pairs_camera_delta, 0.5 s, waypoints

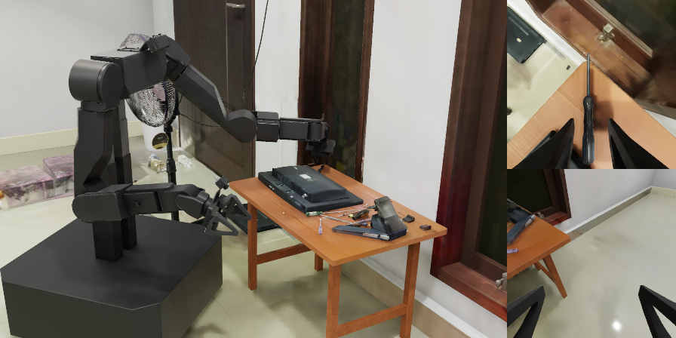R -35 151 1629, 89 43 -18, -34 33 -88, 99. L 268 -31 2312, 17 67 72, 94 12 -33, 34. Camera 805, 0 -94 -34

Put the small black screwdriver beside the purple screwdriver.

L: position x=+1 y=+28 z=+20 rotation rx=-0.5 ry=-0.5 rz=+0.6 grip=+1
